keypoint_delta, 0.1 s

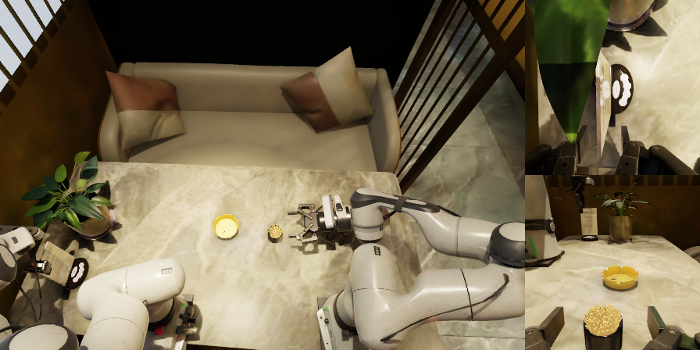R 110 1067 471, -98 22 0, 0 -2 100, 88. L -684 987 274, 0 100 8, 100 0 -3, 40. Camera 1165, 1 84 54, 100 -1 0

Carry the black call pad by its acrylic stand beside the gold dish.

R504492494500498497499503497 L500500500504500500495500500
